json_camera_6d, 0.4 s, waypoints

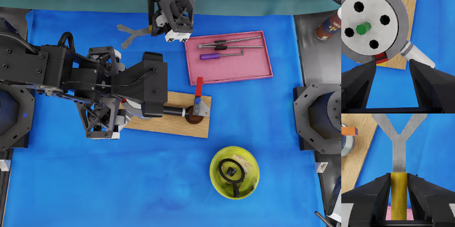R -36 -191 510, -46 28 84, -25 -95 18, 16. L -98 -22 459, 16 12 98, 1 99 -12, 34. Camera 668, 3 -21 -98
{"right": {"position": [-0.036, -0.191, 0.510], "rotation": [-0.854, 0.125, -0.505, -0.248, -0.951, 0.184], "gripper": 0.016}, "left": {"position": [-0.098, -0.022, 0.459], "rotation": [0.987, -0.029, -0.161, 0.010, 0.992, -0.122], "gripper": 0.034}}

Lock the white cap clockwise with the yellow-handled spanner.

{"right": {"position": [-0.038, -0.140, 0.465], "rotation": [-0.842, 0.110, -0.528, -0.235, -0.956, 0.175], "gripper": 0.000}, "left": {"position": [-0.114, -0.002, 0.457], "rotation": [0.956, -0.209, -0.208, 0.196, 0.977, -0.078], "gripper": 0.039}}
